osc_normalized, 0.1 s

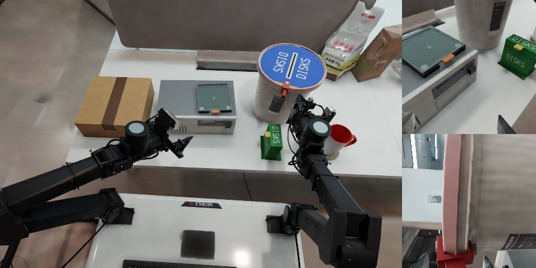R 363 -308 251, 100 2 -1, -1 0 -100, 37. L 230 71 224, 66 -67 -34, -71 -70 0, 68. Camera -186 -9 864, 54 3 -84, 6 -100 1

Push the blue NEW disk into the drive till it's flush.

[0.000, 0.000, 0.000, 0.000, 0.000, 0.000, 0.14, 0.000, 0.000, 0.000, 0.000, 0.000, 0.000, -0.59]
